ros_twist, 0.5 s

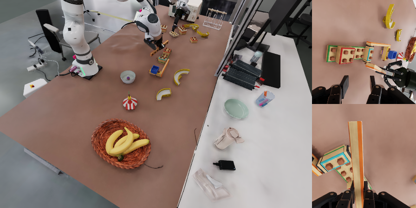R 431 -83 128, -2 46 -89, -94 28 17, 16. L 464 139 210, 3 -75 -66, 25 -63 73, 42. Camera 851 -1151 851, -20 55 -81, 90 43 7

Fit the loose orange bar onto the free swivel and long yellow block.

right_twist: {linear: {x: -0.057, y: -0.213, z: -0.020}, angular: {x: -0.37, y: -0.24, z: 0.70}}
right_gripper: {position: 0.000}
left_twist: {linear: {x: 0.000, y: 0.000, z: 0.000}, angular: {x: 0.00, y: 0.00, z: 0.00}}
left_gripper: {position: 0.042}
